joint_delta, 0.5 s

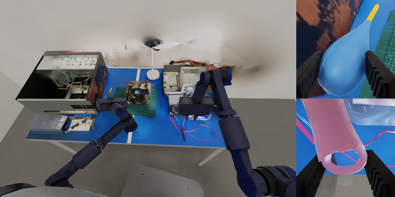R joints -48 111 77 -65 -9 105 8, 509 -62 91, -8 -1 -100, 22 -98 -1, 36. L joints 63 98 -61 -74 58 86 -55, 520 439 81, 50 70 -52, 54 -71 -44, 39. Base. Head 16 56. Camera 131 23 776, 54 20 -82, 27 -96 -6

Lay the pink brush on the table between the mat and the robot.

R449546359472514470380464 L725413589276535404544461 B500500499 E500500
